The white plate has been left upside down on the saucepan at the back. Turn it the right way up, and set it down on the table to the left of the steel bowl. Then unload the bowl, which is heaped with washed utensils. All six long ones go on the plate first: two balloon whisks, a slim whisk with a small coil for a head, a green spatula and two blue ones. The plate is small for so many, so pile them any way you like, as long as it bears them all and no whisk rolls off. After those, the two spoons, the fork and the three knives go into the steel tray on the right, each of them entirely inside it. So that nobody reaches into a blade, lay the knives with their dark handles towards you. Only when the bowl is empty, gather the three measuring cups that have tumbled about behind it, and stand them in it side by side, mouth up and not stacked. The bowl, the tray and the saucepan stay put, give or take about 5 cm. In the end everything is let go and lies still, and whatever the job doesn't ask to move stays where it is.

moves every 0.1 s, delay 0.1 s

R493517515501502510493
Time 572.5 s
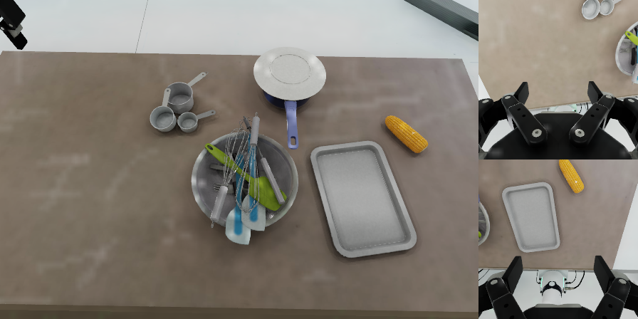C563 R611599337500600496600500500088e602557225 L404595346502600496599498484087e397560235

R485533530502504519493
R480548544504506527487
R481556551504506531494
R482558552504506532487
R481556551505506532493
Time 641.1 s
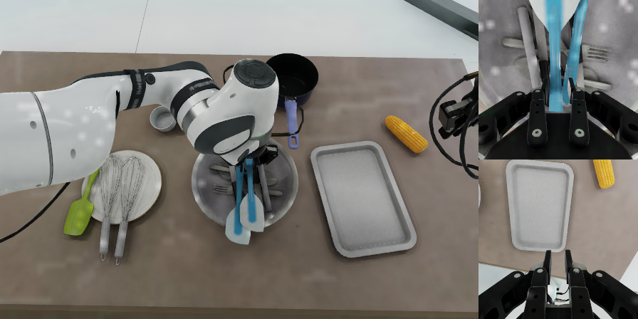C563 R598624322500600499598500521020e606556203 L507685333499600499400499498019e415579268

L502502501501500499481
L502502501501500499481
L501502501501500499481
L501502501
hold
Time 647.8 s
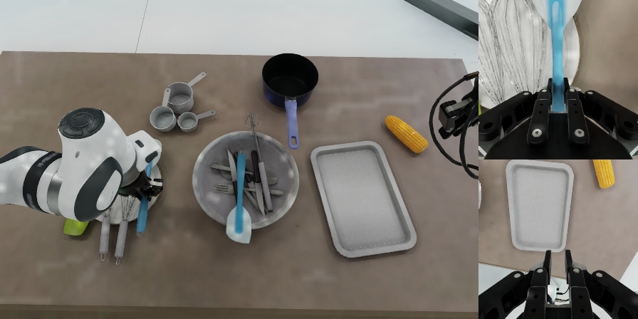C563 R598624322500600499598500521020e606556203 L441692315502600500600498499018e409559224

L504510507500499502514
L504510507500499502514
L504510507500499501506
L505509507
L505507506
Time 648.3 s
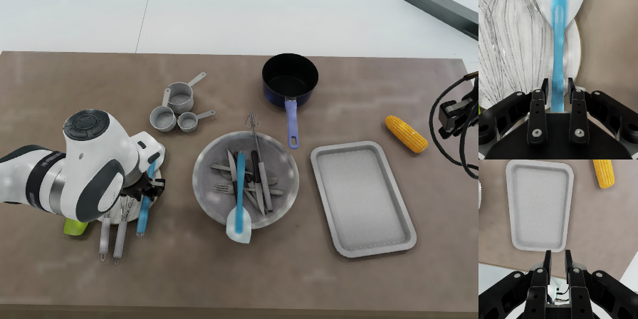C563 R598624322500600499598500521020e606556203 L441694316500600500600500499032e408559226

L503504504
L502501503
hold
L499501497
L499501497
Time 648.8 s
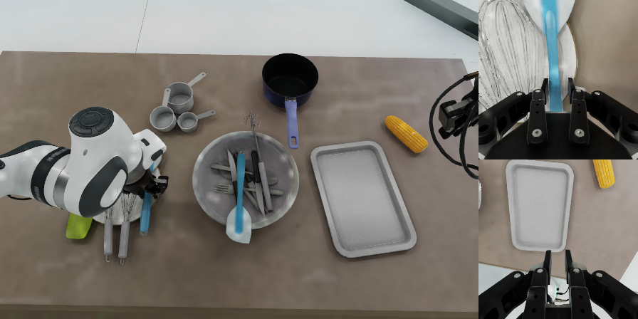C563 R598624322500600499598500521020e606556203 L442695318501600500600499500032e408559228

L501477497
L503453497
L509431497
L515413497500499500500
L530413495501499499500
L544420493501498498500
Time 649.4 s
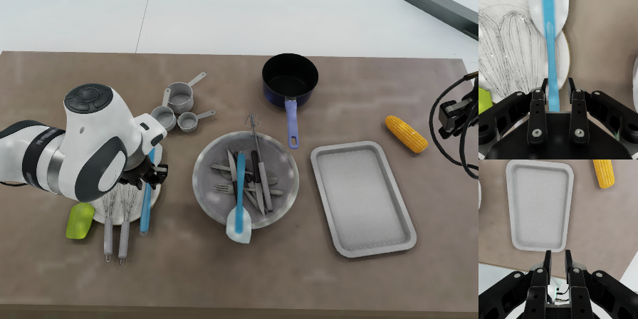C563 R598624322500600499598500521020e606556203 L445677320498600500600502501032e409559222

L561444493500497498500
L574465493499495497500
L581482495498495497500
L583492498497495497500
L582497502496496498500
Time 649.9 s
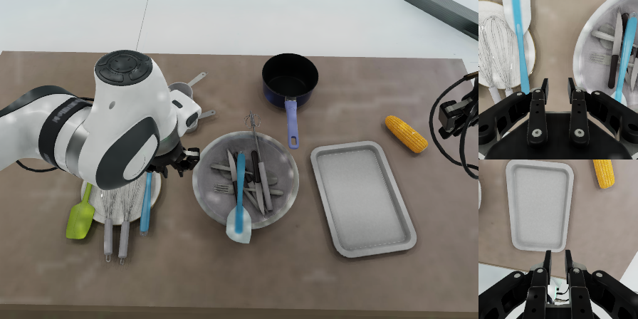C563 R598624322500600499598500521020e606556203 L473663319498600504600501508032e411560223

L582498504496496498500
L582498505495496498500
L584498505495496498500
L582503504494496498500
L580509503494496498500
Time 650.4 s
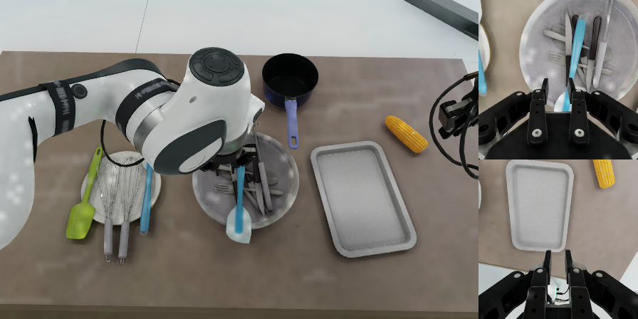C563 R598624322500600499598500521020e606556203 L499662321499600505599500514032e411564243

L563521501494497499500e522534557
L546532500495499500500e524530543
L527539498497500502500
L516541497
L511540497
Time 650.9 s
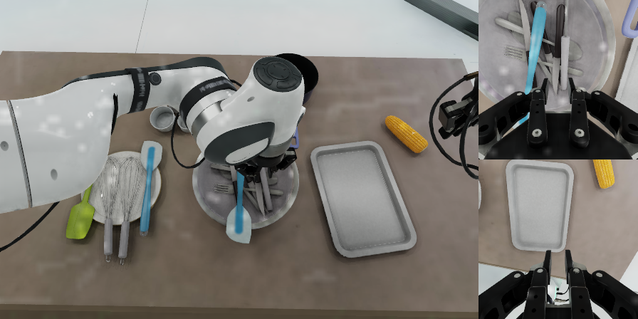C563 R598624322500600499598500521020e606556203 L516675322500600500598500518032e417575262

L510540498
L507527497
L505514496
L503502495
L502495496
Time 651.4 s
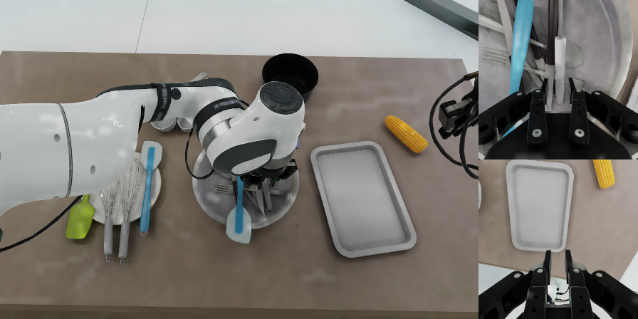C563 R598624322500600499598500521020e606556203 L518687322501600498598500518032e419580268

L501493497
L501493497
L500493497
L498494498
L497495499
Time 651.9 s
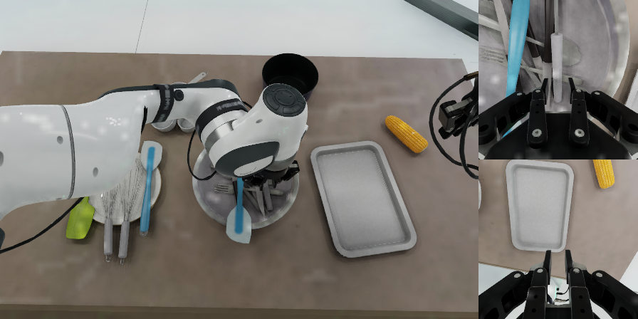C563 R598624322500600499598500521020e606556203 L520686321500600500599500517032e420580267

L496497499
L496500498
L496502497
L497503496
L498502497
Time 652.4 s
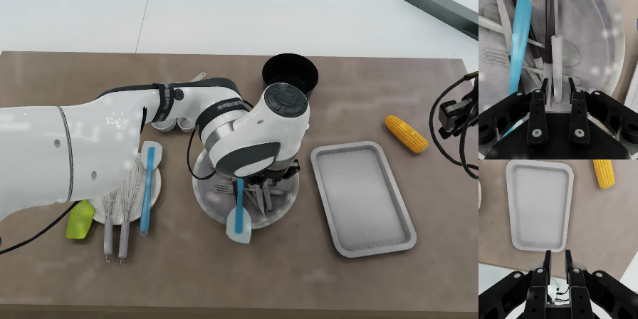C563 R598624322500600499598500521020e606556203 L519686322500600501599500517032e420579266

L499500498
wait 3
L502504500
L504509502
L504513502
L505516502
L506518502
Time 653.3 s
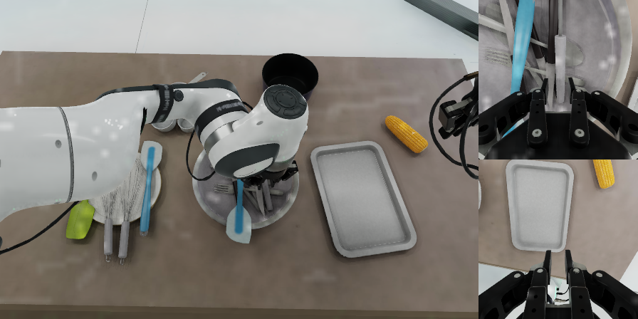C563 R598624322500600499598500521020e606556203 L518687321498600500599501517032e420579266

L508520502
L509520502
L509521503
L509517503
L508514503
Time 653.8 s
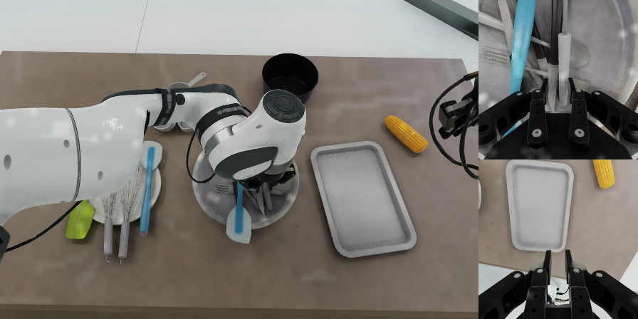C563 R598624322500600499598500521020e606556203 L517691320498600499599502517032e421580267

L509511504
L509509504
L509509505501501498468
L509508505501501498468
L508508504501501498470
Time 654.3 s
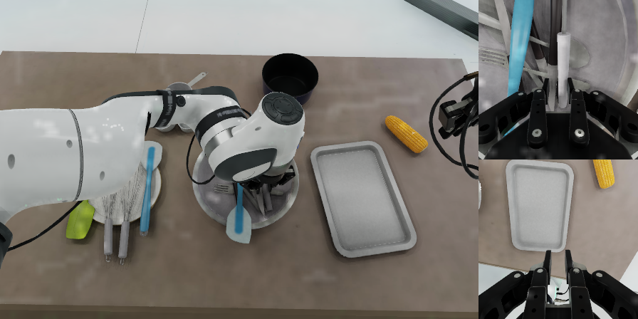C563 R598624322500600499598500521020e606556203 L517692321499600499599502516014e421581267

L506506503501500498486
L505506501500500499486
L504506500499500499486
L504506499
L504506499
L504506499
L504506499
L504496499498500499490
L504485499496499499490
L504465499489499497490
L503446498482500496490
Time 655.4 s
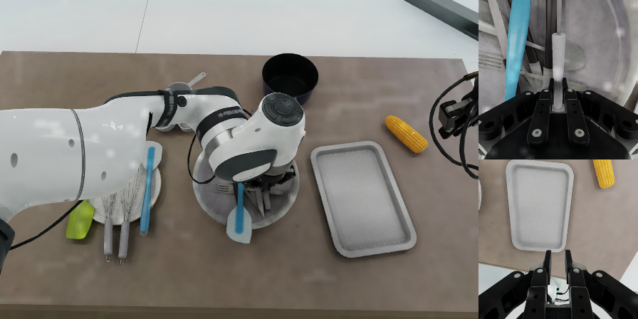C563 R598624322500600499598500521020e606556203 L519690322500600500599500517014e420581268

L500429497478500495490
L498420497479501495490
L487424493484502495490
L476429487489504496490
L455450479492505497490
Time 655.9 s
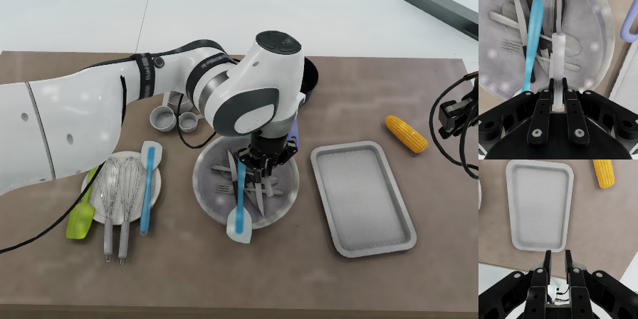C563 R598624322500600499598500521020e606556203 L516667323502598482598501519014e416579266

L436466474495505498490
L422480469496505499490e475450429
L414489467498505500490e483450416
L413494467500504501490
L413495469502504501490
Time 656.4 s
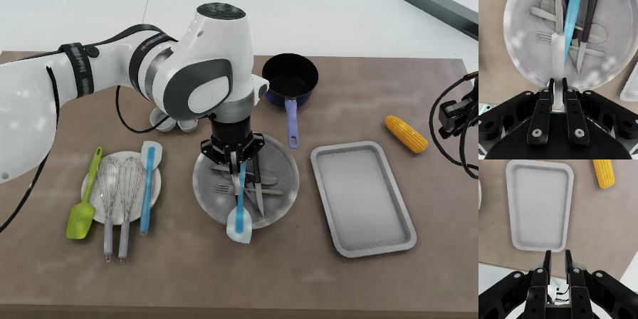C563 R598624322500600499598500521020e606556203 L493660319504597475599500513014e409568253

L414496470503503501490
L416497471503503500490
L418498471503503500490
L420499472503503499490
L423500472502503498490
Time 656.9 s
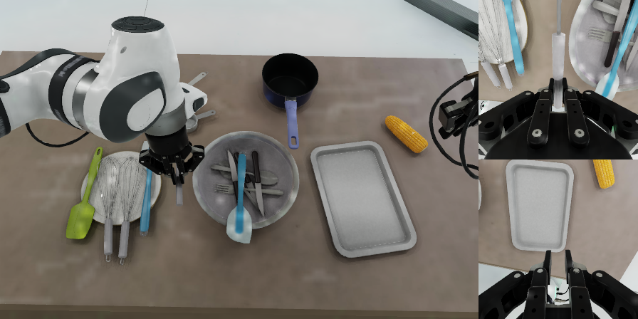C563 R598624322500600499598500521020e606556203 L461661313500597476600502509014e409560229

L425500472502503497490
L427503472502503497490
L429506472502503497490
L438520473502503496490
L446534476502503496490
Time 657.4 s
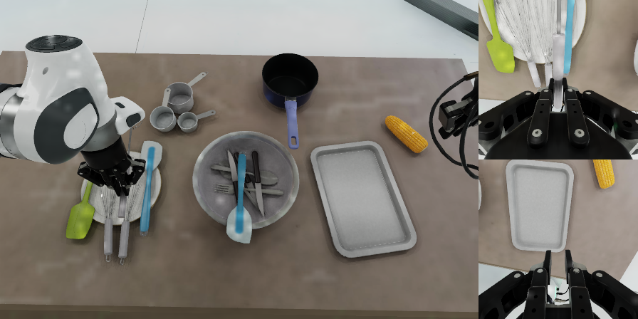C563 R598624322500600499598500521020e606556203 L431665307498597475600503505014e410559214

L467528481502502496490
L484516486502501496490
L497502492502501497490
L502494496502501497490e503501486
L503492497502501497490
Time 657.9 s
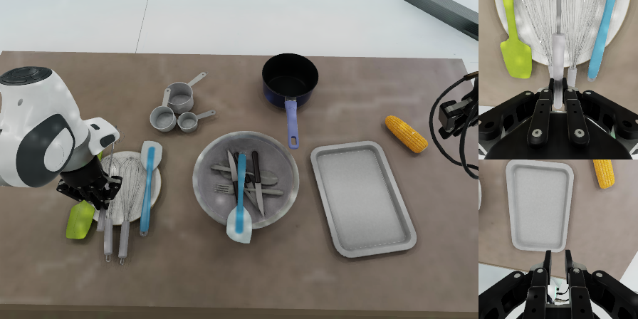C563 R598624322500600499598500521020e606556203 L422674304498597475600503505014e411559211

L503492496502501497490
L504493496502501497490
L504495495
L502497494
L501500495
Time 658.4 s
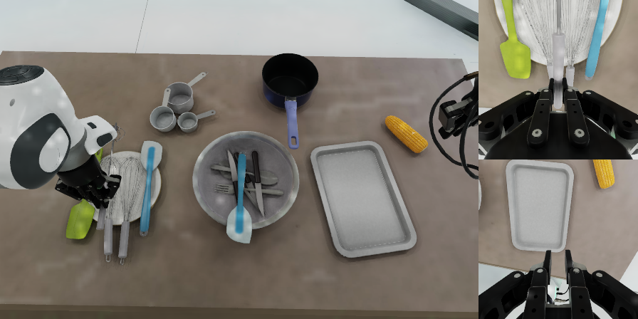C563 R598624322500600499598500521020e606556203 L423672303500598478600500504014e411559209

L500501497
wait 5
L502500501
L502500502
L501500502
L501500502
L501500502
L501500502
L501500502
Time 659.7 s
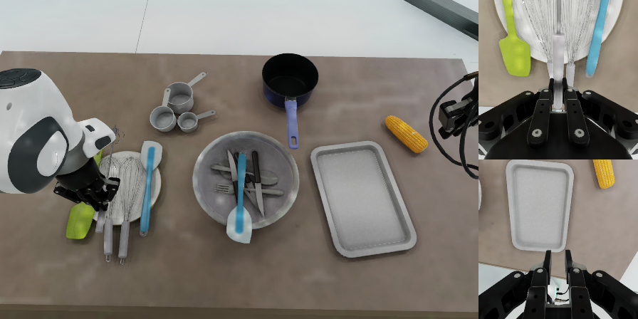C563 R598624322500600499598500521020e606556203 L423672302501597478600500504014e411559207

L501501502
hold
hold
hold
hold
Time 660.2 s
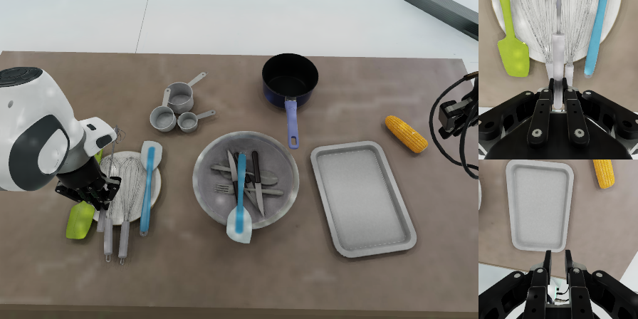C563 R598624322500600499598500521020e606556203 L423672303501597477600500504014e411559209

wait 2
L501517499500497500490
L503535497500494500490
L503543497501493500490
L503546498501493500490
L502538498501495500490
L501529500501496501490
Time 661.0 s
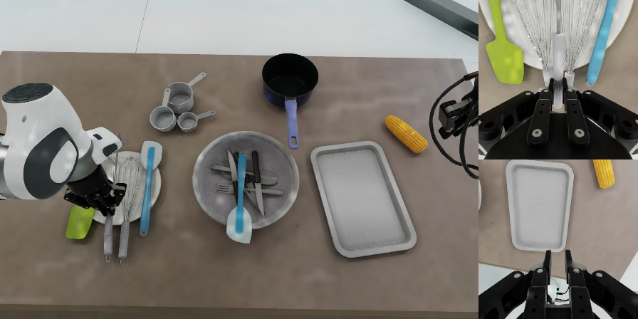C563 R598624322500600499598500521020e606556203 L424683302503597476600499507014e410559214

L501523501502497501490
L500519501502497502490
L499515500502498502490
L499512499502498502490
L499509499501498502514
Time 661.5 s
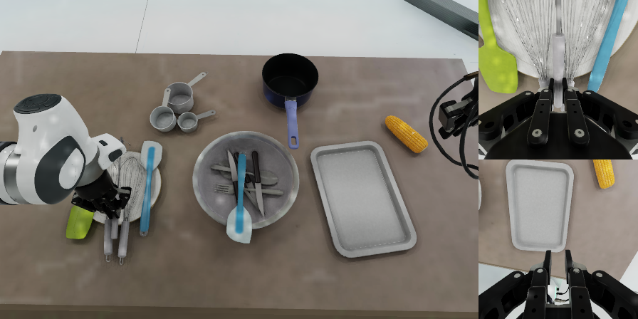C563 R598624322500600499598500521020e606556203 L424688302504597476600498509014e409559218

L499508498501498502514
L499508498501498502514
L498508499501498502505
L498506499
L498504500
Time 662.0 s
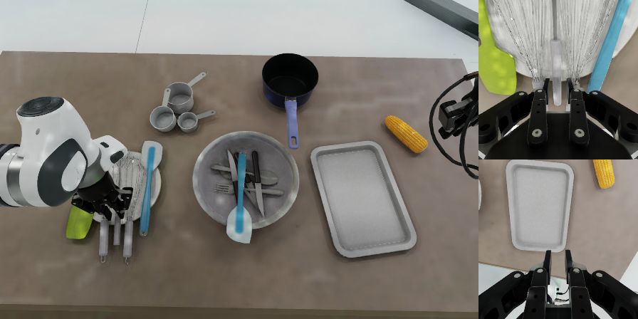C563 R598624322500600499598500521020e606556203 L425690302504597476599499510028e409559219

L498501500
hold
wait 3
L501476501503501501500
L503452503506502501500
L512431505513505502500
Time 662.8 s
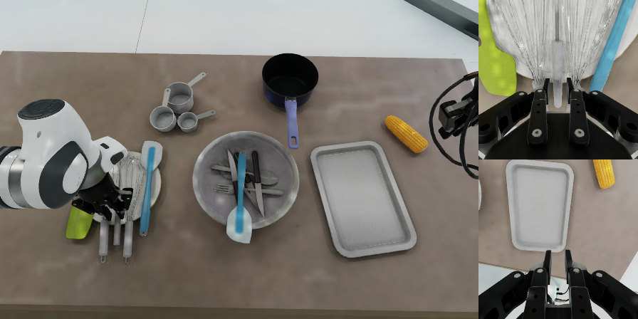C563 R598624322500600499598500521020e606556203 L424688303503598478599499511028e410559215

L520416505519507502500
L539424506519508502500
L552437506516508501500
L564460509509506500505
L572479514503504499505
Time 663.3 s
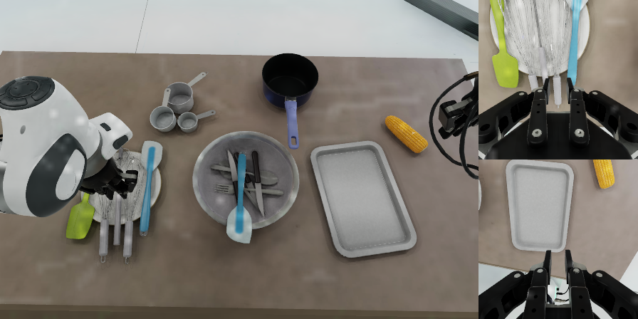C563 R598624322500600499598500521020e606556203 L437664309498600501600502503028e414561200

L578492519499503497505
L580497525497503496500e490489561
L580499530496503496500e487489575
L577500534496503497500
L578500536496503497500
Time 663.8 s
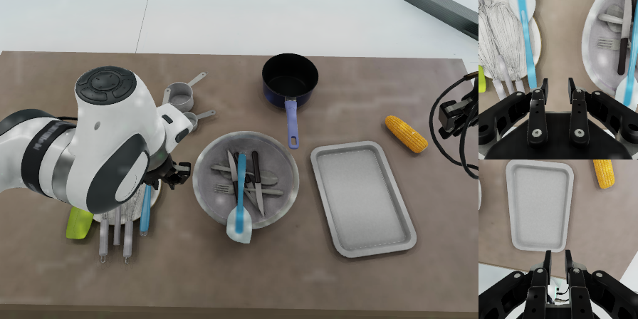C563 R598624322500600499598500521020e606556203 L465662313498600503600502500033e414561211

L579500536497503497500
L578502535497503497505
L578505534497502497505
L564518528495502497500
L550530520494501497500
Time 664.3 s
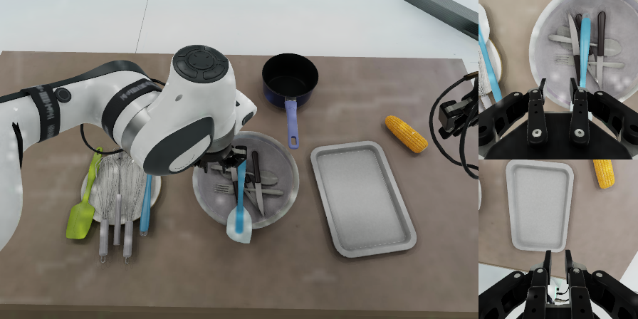C563 R598624322500600499598500521020e606556203 L493663323499600505600501497038e410563240

L531543513494501499500
L517548509496500501500
L511549507
L509548507
L506533506
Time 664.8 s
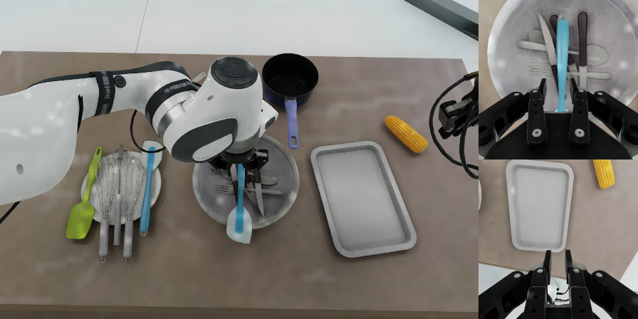C563 R598624322500600499598500521020e606556203 L501679326501600499600499497038e409571260

L504520505
L501508505
L500502506
L500501506
L499501505
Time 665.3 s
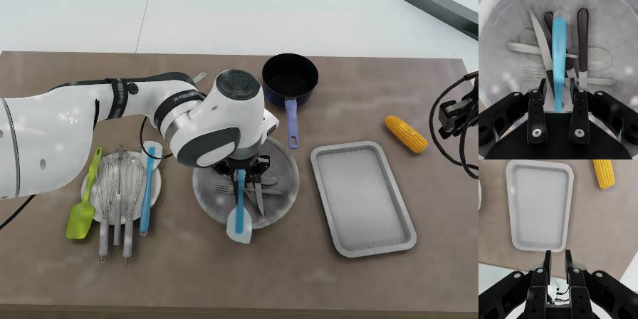C563 R598624322500600499598500521020e606556203 L502684326501600498600499497038e410574264

L500501503
L499501502
hold
hold
hold
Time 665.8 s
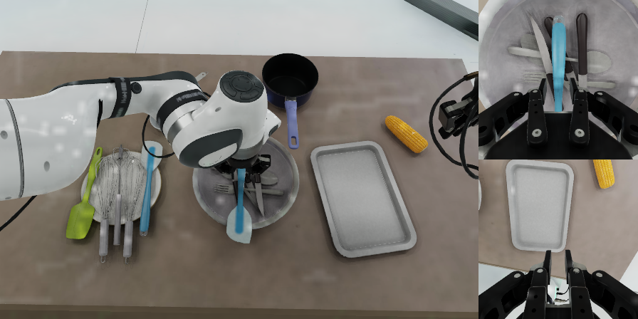C563 R598624322500600499598500521020e606556203 L502684327500600500600500496038e410574263

hold
hold
hold
hold
hold
hold
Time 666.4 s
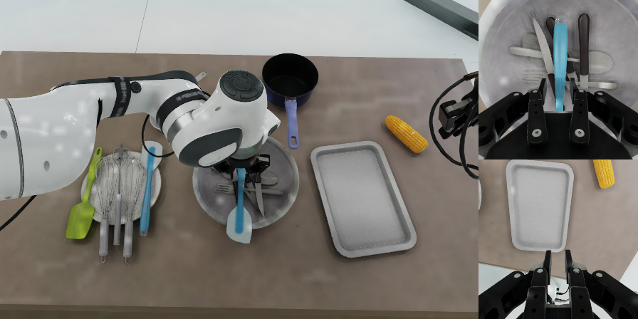C563 R598624322500600499598500521020e606556203 L502685327500600500600500496038e411575264

hold
L503506501
L505511503
L505514503
L504515503
L503515503
L502513503
L502512502
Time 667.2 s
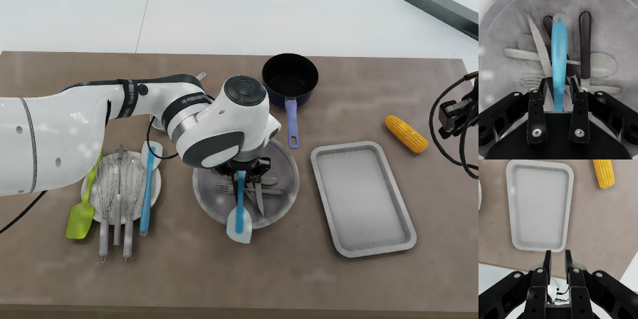C563 R598624322500600499598500521020e606556203 L502690327498600498600502496038e411577267

L503511502
L503508502
L502505501
L501503501
L501501501
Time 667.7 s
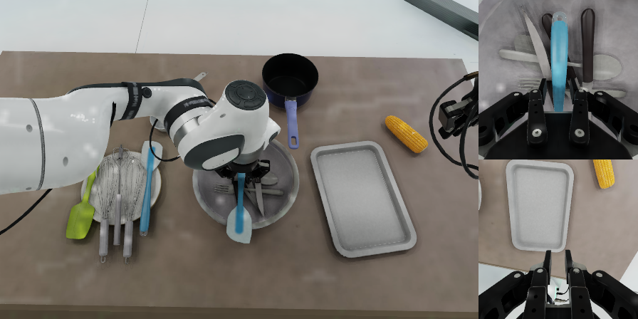C563 R598624322500600499598500521020e606556203 L502692327498600498600502496038e412578268

L501501501502500498462
L501501501502500498462
L501501501502500498464
L499502500502500499481
L498501500501500499481
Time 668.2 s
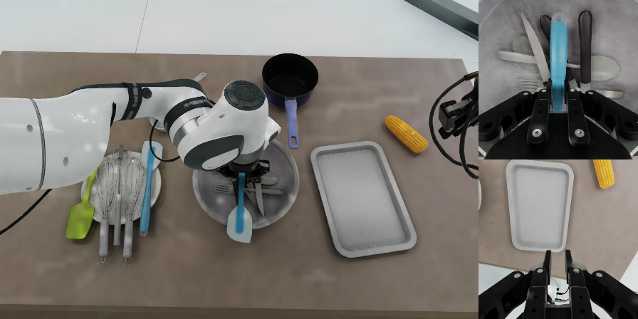C563 R598624322500600499598500521020e606556203 L503692327500600499600500496019e411578268

L497500500501500500481
L496500499
L496500499
L496500499
L496500499
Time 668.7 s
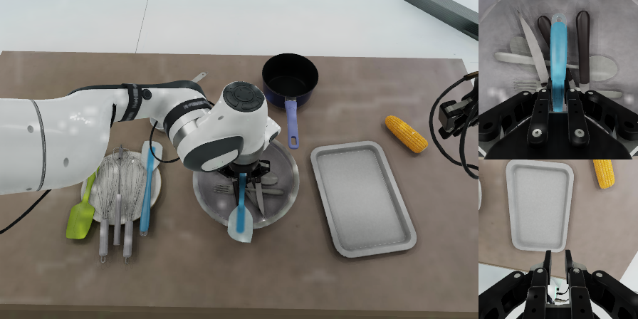C563 R598624322500600499598500521020e606556203 L504693328501600499600499496019e411578268

L496490499501500501490
L496480499502500501490
L497461500510500501490
L498444501516500500490
L497430499519500500490
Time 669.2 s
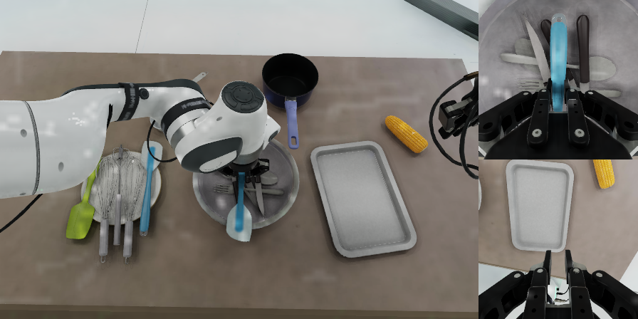C563 R598624322500600499598500521020e606556203 L504687329501600506600499496019e411574262

L493424496519499501490
L480426492513495502490
L471430489507491501490
L452452484502481500490
L437471481500473501490
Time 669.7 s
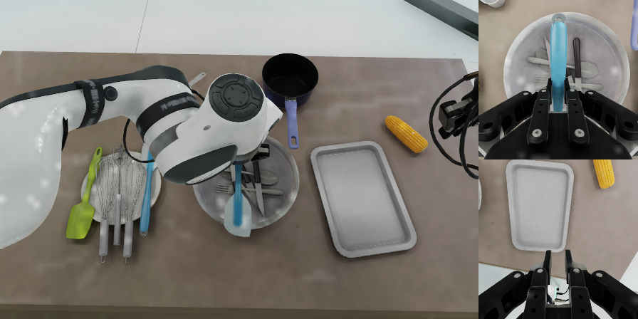C563 R598624322500600499598500521020e606556203 L497662329500597524600499505019e411563240

L428486477499467501490
L425493475499463501490
L426494473499461500490
L428494473499460500490
L431494473499461499490e506503447
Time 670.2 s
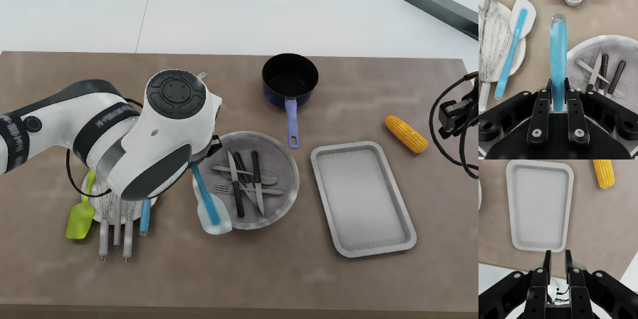C563 R598624322500600499598500521020e606556203 L468661324488597521587500549019e412559217

L433495473499461499490e506504452
L435496472499462498490
L438498472498462498490
L438499472499462498490
L438500473499463498490
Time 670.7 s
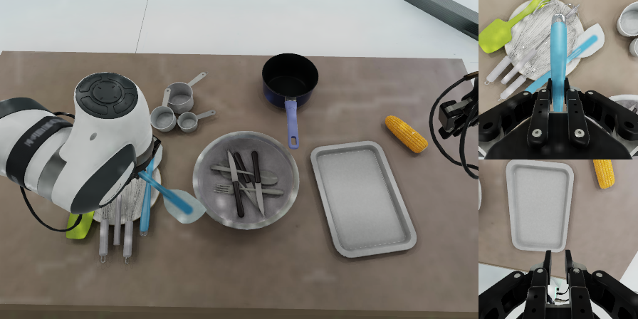C563 R598624322500600499598500521020e606556203 L438661318478597513551500586019e414561203

L439502474499462497490
L440505475499462497490
L447517477499465497490
L454529479499469497490
L476524485499480497490
